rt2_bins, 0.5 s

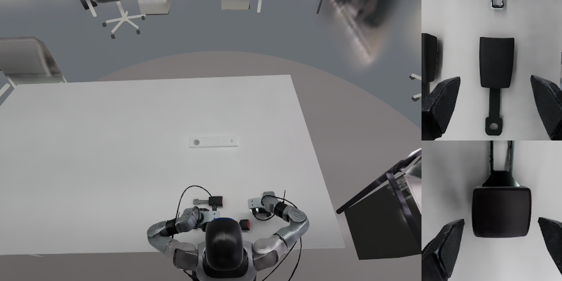R 254 -225 27, 2 -7 -100, 100 0 2, 75. L 177 55 76, 1 -46 -89, -100 -1 -1, 70. Camera -91 28 1240, 53 2 -85, -1 -100 -3

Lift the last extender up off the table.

0 128 127 128 127 128 128 19 127 128 127 129 132 128 36
